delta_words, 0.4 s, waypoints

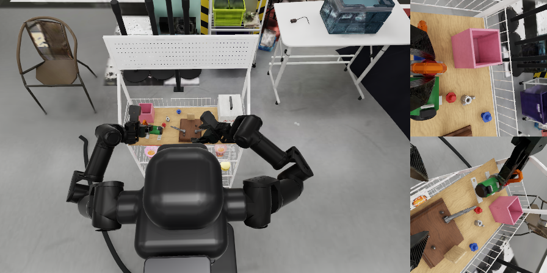R -30 1076 638, -61 68 41, 53 -3 85, 70. L -299 1140 718, 8 75 65, 99 0 -12, 26. Camera 1268, 2 87 50, 100 -2 0

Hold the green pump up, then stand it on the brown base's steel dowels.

R left 10 up 2 away 4 tipaway 1 ccw 2 close 1 L up 4 away 2 tipaway 1 close 26
